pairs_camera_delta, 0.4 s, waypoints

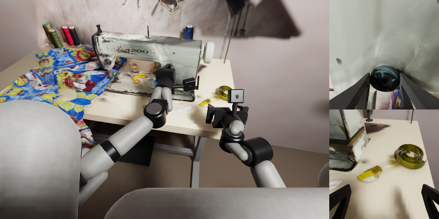R 213 -10 610, 0 -50 86, 100 0 0, 89. L 20 -160 655, 20 -71 68, 8 70 71, 37. Base. Camera 494, 0 -70 -72

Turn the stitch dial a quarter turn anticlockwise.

R: position x=+0 y=+0 z=+0 rotation rx=-0.1 ry=+0.0 rz=+0.0 grip=-1 | L: position x=+0 y=-1 z=-1 rotation rx=-5.9 ry=+21.3 rz=-20.3 grip=-7 | base forward=+0 left=+0 turn_left=+0.0
